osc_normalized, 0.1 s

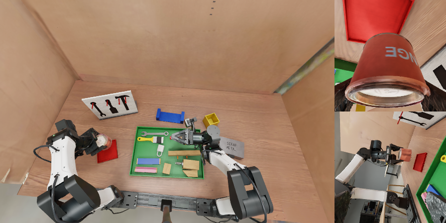R 291 -8 214, -3 100 -1, 26 0 -97, 96. L 261 373 137, 33 -23 -91, 79 59 14, 78. Camera 62 10 881, 48 3 -87, 8 -100 1

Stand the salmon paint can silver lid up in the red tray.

[0.000, 0.000, 0.000, 0.000, 0.000, 0.000, -1.00, -0.025, 0.018, -0.011, -0.022, 0.042, 0.077, 0.23]
